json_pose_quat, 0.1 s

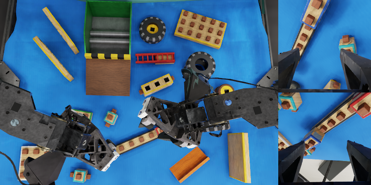R -107 -34 126, -12 46 -88, -45 -81 -36, 52. L -140 97 130, -8 -20 -98, 64 74 -20, 52. Camera -134 11 681, 21 -2 -98, 1 -100 2
{"right": {"position": [-0.107, -0.034, 0.126], "rotation": [0.217, -0.946, 0.213, 0.114], "gripper": 0.052}, "left": {"position": [-0.140, 0.097, 0.130], "rotation": [0.002, -0.346, -0.932, 0.108], "gripper": 0.052}}

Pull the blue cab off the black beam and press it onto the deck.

{"right": {"position": [-0.128, -0.009, 0.110], "rotation": [0.145, -0.909, 0.371, 0.124], "gripper": 0.046}, "left": {"position": [-0.163, 0.083, 0.116], "rotation": [-0.006, -0.492, -0.870, 0.026], "gripper": 0.051}}
